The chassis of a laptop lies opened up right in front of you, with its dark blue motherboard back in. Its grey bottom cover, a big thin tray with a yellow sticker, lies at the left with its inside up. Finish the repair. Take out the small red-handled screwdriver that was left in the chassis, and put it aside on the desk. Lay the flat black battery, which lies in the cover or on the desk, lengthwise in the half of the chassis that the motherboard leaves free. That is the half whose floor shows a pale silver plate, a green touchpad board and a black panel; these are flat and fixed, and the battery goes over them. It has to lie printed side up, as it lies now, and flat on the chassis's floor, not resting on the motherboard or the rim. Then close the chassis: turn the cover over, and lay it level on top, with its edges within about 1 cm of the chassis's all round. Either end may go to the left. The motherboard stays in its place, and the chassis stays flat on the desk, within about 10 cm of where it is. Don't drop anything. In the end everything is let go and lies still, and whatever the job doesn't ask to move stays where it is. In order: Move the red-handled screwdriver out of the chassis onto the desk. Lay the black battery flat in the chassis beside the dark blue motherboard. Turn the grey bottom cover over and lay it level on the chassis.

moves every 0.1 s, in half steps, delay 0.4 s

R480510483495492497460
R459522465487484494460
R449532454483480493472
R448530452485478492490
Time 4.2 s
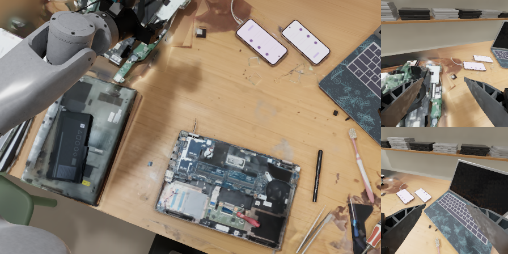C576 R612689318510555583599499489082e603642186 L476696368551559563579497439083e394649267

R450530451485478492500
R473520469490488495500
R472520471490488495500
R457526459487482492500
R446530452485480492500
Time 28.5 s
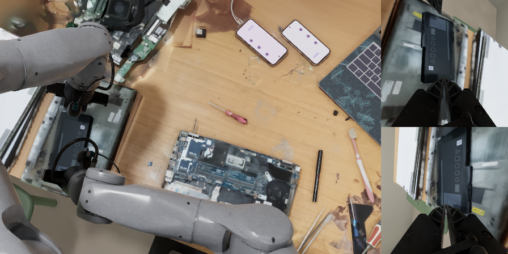C576 R417735277445580525580559488000e527671239 L422734317464589473407466512000e413620292

R491514453509506495500 L502514527
R486518456 L504520524
R495524478 L502526514
R498528488e494516477 L502528506
R499526496e494516477 L502524499
R498524494 L502520499
R499516496 L502516499
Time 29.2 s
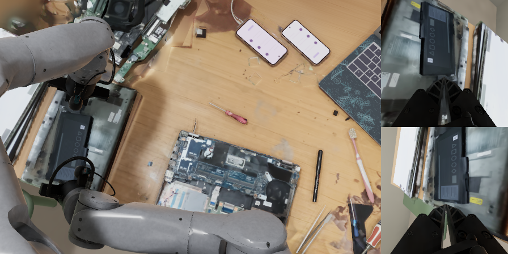C576 R417737272450580534581557488000e526673237 L422737322464589474407466513000e416622293

R499510496 L502512499
R497506497 L502506499
R497502499 L501502497
R496500501 L502502493
R498500507e497506491 L501500491e503488503
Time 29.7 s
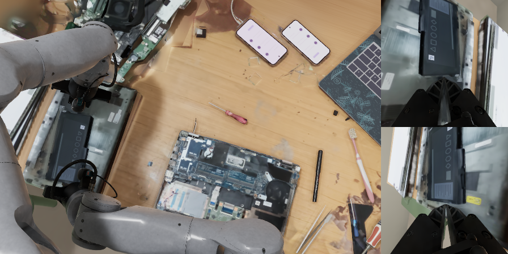C576 R417743271450580534582556488000e525676233 L422742322464589473407466513000e419626294

R499500511e497506491 L500500487e501486502
R501502510 L500500487
R502502512 L501500485
R501500516 L498502482
R504496518 L498500482
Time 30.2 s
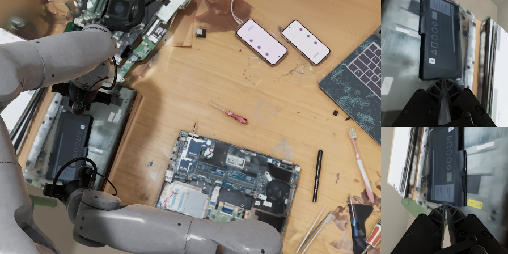C576 R417743273450579534582557489000e524676233 L421743320464589473407466513000e419625294

R505490522 L499498479
R505484522 L500492481
R505480522 L498490482
R505484522e503504495 L498496482
R507492521e502504493 L500502481
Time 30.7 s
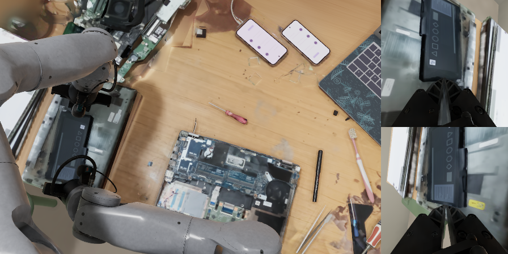C576 R416743273449580531582557488000e524676232 L422742320464590476407466512000e418624294

R508498518 L499504479
R508498518 L499504479
R506498519 L499504479
R506498519 L499504479
R506498519 L499504479
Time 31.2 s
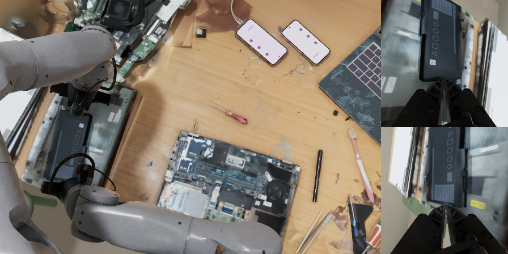C576 R416741273449580531582557489000e525676232 L422740320463590476407465512000e417622294

R506498519 L499504479
R527494512503498501500 L508502474496494499500
R546492506503492501500 L520498470496488499500
R569492505504488499500 L530494469496484499500
R577490502504484499500 L537494467496482499500
R570492507504488499500 L536494469495484497500
R570492508504488499500 L537494471495484497500
R575488503502484499500 L539494466496482499500
R573490505502486499500 L540494468497484499500
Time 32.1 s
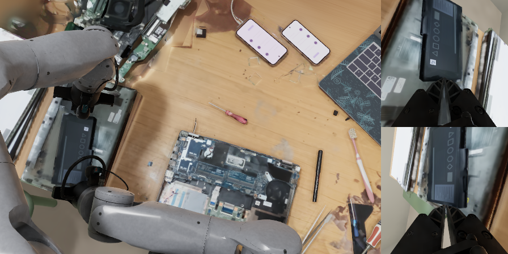C576 R424739269445580526582557497000e534677233 L425739317466590472406465502000e417622294

R574490507504486501500e571486491 L540494468497484497500
R575490505504482501500e572482489 L541496465495482497500
R571494506504486499500 L539496466496482499500
R572494508504486499500 L539496466497482499500
R575492503503482501500 L544498460497482497500
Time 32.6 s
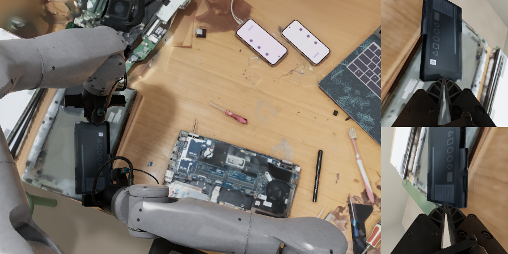C576 R440737265442580516581557510000e552674234 L434737312472590467407466486000e418621294

R580494505504482499500 L548496461497480497500
R554496512504490499500 L532498470496488499500
R552496510504490501500 L532498468496488499500
R562496503504484501500 L542500461495482497500
R577498502504482499500 L549500457495480497500
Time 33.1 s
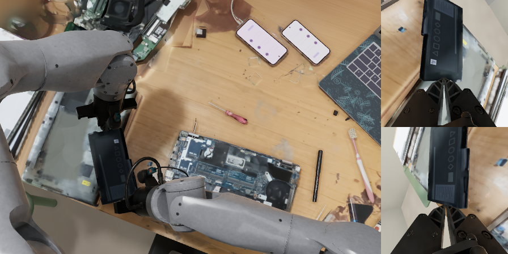C576 R457736261439579505578558525000e568668232 L443736305479590462411466469000e419620295

R551496508504490499500 L534500468497488497500
R551496508502490499500 L535500465497490497500
R559494501503482501500 L545500458496482499500
R575498503504482499500 L552500453497480497500
R547498508502490499500 L536498467497490497500e492510496
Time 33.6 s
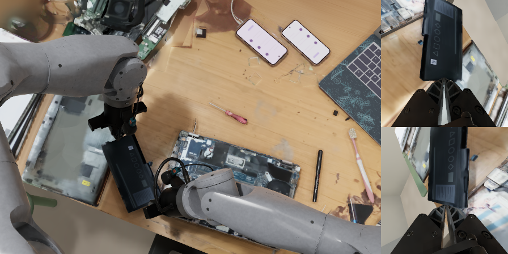C576 R472737259439580496573557537000e579661230 L451736300485590459417466455000e419621295

R545496508502490499500 L534496463495488497500
R558494502503482501500 L547498457495480497500
R571496504503480501500 L553498451497480497500
R573496505503480501500 L555498450497480497500
R573496505502480499500e520446515 L556496448495478497500
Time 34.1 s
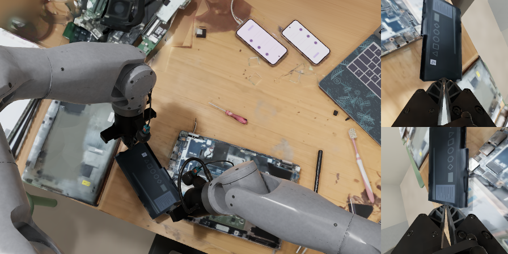C576 R486736256441579487567557547000e587654228 L459736294491590458425466444000e418622294

R567496505504482499500e514446518 L553496451495480497500
R568494507504480501500 L555496450497480497500
R569494505503478501500 L560496446497478497500
R563496507503480501500 L556494448496482495500
R561494505503480501500 L556494448496482495500
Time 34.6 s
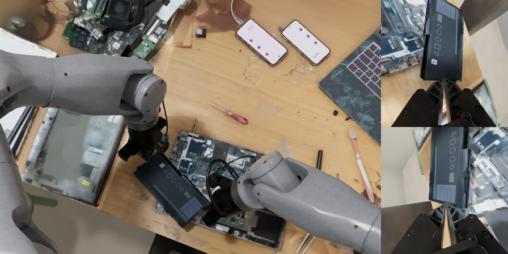C576 R504737253444579475556558560000e592645228 L470736285500590457439466429000e418624294

R564494502503478501500 L562494444497478497500
R556494505503480501500 L556494448497482497500
R547496503501482502500 L553494451494486496500
R539496502501484502500 L549494458497486497500
R530496503501486502500 L544494462497488497500
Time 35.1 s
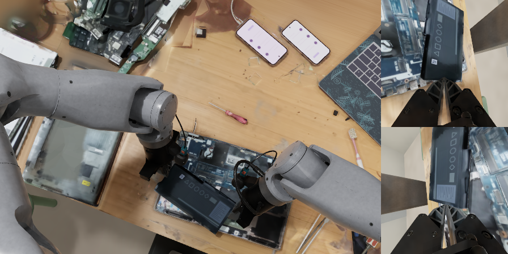C576 R522737251451579465542557570000e594636231 L483736276510590458455467417000e418628294

R524498503501488502500 L536494467497492497500
R519502500500494500500 L516500484
R515502499500494500500 L515500487500496500500
R516502497500494500500 L515500489500494500500
R516502499499494498500 L514500485499496498500
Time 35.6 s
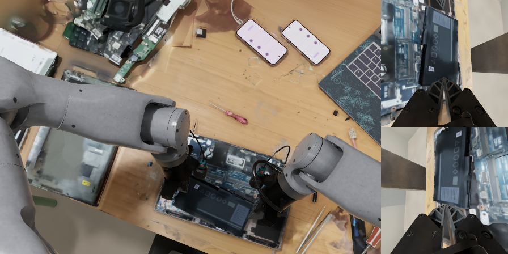C576 R533736251455579458530557576000e594631233 L494736266517589459467466412000e420633293

R516500497 L513500487500496500500
R515500499500496500500 L513500487498494501500
R514502498500494500500 L515500487
R514502498 L511500488500496500500
R506500498 L506500492
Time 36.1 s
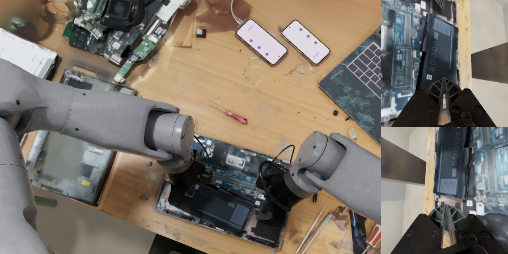C576 R538736251458579456526557578000e594630233 L498736264520590460471466410000e420636293

L501500496e505494503
Le506494504
hold
hold
hold
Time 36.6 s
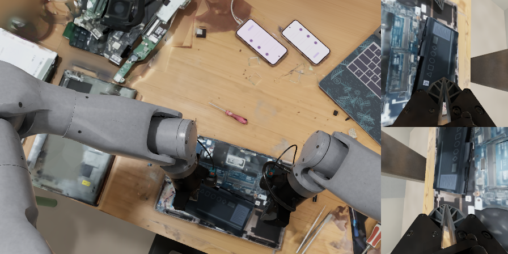C576 R540736251459579455524557579000e594630233 L500736262521589460475466409000e421637293

hold
hold
hold
hold
hold
hold
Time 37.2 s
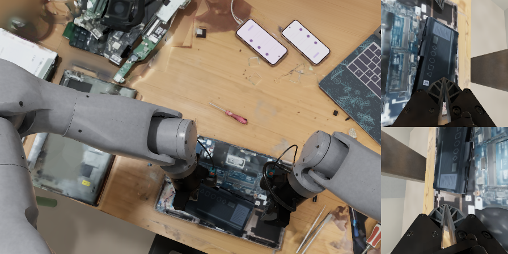C576 R540737251459579455524557579000e594630233 L500736262521589460475466409000e421636293

R497502499508502499500 L494498506505504496500
R493504498516504497500 L485498513509506495500
R489502493522508495500 L472498524515508493500
R485502494528512495500 L466498530520512489500
R484502490532512496500 L461498530520512489500
R485500488532512496500 L461498530520510491500
R483500487530512494500 L471500522516508492500
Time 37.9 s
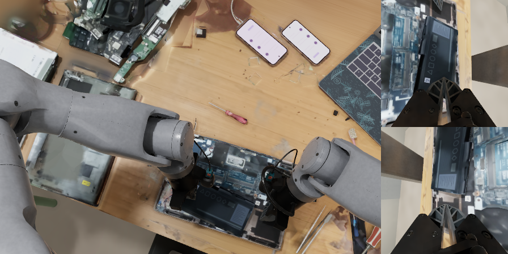C576 R539738251460584462526550583000e596629230 L498736263522591464470471409000e419635292

R482502485530512494500 L480502515511506494500
R485504486525510498500 L489510510506504498500
R489504485518510498500 L494518506
R491512490510506499500 L497522505
R488518489 L498522501
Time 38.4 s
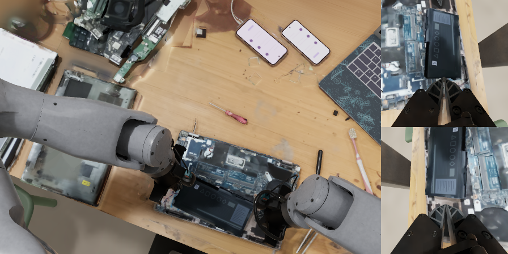C576 R536739250464593493538521590000e603628216 L490736270527593477459490409000e410630290

R491514497 L504514499
R489504499 L505508496
R487500504 L513502494
R484500508 L516502492
R483500506 L516500492
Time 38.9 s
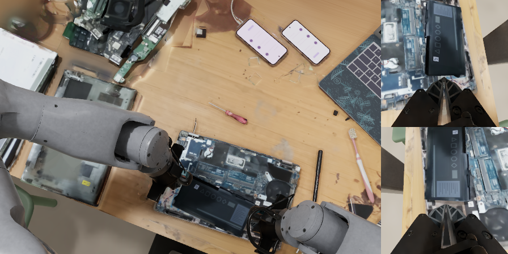C576 R534741249465594506543510590000e604630209 L490739271528594478458492410000e411631290

R483498506 L516500491
R481492506 L518494490
R479486507 L519488487
R483480506 L520482485496500495500
R485476505502496506500 L520476483496500495500
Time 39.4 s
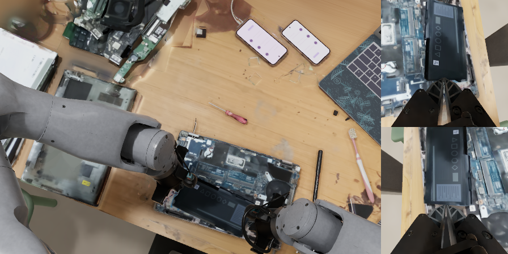C576 R533742250467594506543510590000e604631211 L492740271526594479459491409000e413632290

R496474506500492506500 L528476476492496496500
R506476504498488507500 L537478471490492495500
R501482508500492506500 L532484475494496494500
R499486509499494504500 L529488474494498494500
R500488506500492506500 L530490469492496496500
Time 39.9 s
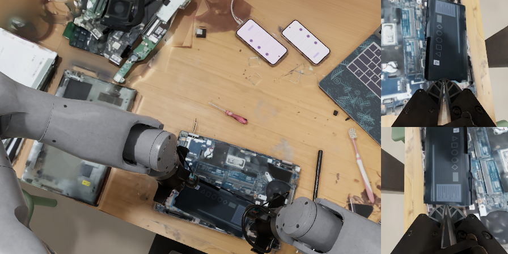C576 R533740249467594504542511590000e604631211 L492739270525595479461490408000e414633291

R501490508500490506500 L531490473492496496500
R496490508500492506500 L530490475492498494500
R494490508502494506500e500500500 L529490478494498494500
R494490506500492506500 L529490478494496496500
R494490506500494506500 L528490476494496496500
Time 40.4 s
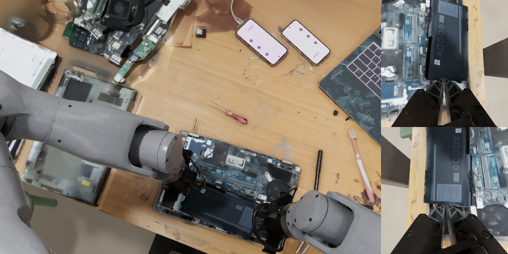C576 R538739248466594497536516592000e604628211 L496738267526594478468486406000e415635291

R490490508500494506500 L525490481496498493500
R485490505502496506500 L522490484496502493500
R481492506504498505500 L521490487496502493500e511494507
R480492504502498506500 L520490489497502492500
R480490504502498506500 L520488491498502494500
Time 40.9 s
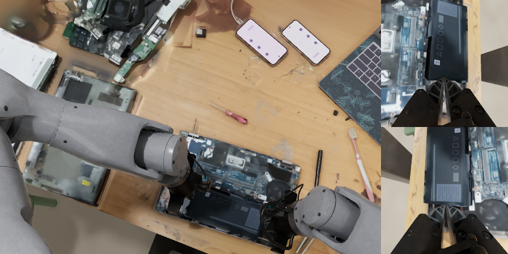C576 R541739248466594493532518593000e605627211 L498738264526593476473483405000e416637291

R480490504502498506500 L520488489498502494500
R478490505502498506500 L520488489498502494500
R478490505502498506500 L520488491497502492500
R478490505502498506500 L520488491497502492500
R478494505502496506500 L520492489497502492500
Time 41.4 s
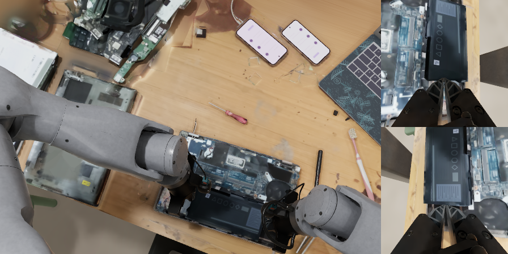C576 R542739248466594493532518593000e605626211 L498738264526593475473482405000e417636291

R478496505502494506500 L519494487497500492500
R478500505502494506500 L519498487498500494500
R478502503502496506500 L519500487498500494500
R478502503502496506500 L519502487497500492500
R477502501502496506500 L517500488497500492500
R477500501500498506500 L518498490497502492500
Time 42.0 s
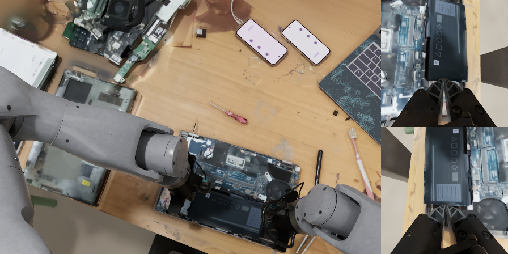C576 R542739248466594493531518593000e604626212 L499739264526593475473483405000e417637291

R477500501500498506500 L518498490498502494500
R478496503503498508500 L518496490498502494500
R477494501503498508500 L518492490496502495500
R477492501502498506500 L518490490496502495500
R478492503502498506500 L520490489497502492500
